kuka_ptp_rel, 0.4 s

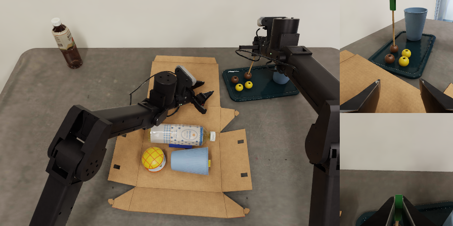R joints 1 133 117 -13 0 0, 666 -288 171, 85 1 -52, 1 -100 0, 8. L joints -32 141 99 28 24 8, 532 -108 98, 53 -80 -26, -83 -55 0, 45. Camera 1 -4 718, 57 2 -82, 1 -100 -1

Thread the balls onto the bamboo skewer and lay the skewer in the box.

R: PTP_REL {A1 -0.05, A2 0.04, A3 0.42, A4 -0.38, A5 -0.04, A6 -0.02}
R: GRIP(0.0)
L: GRIP(44.2)
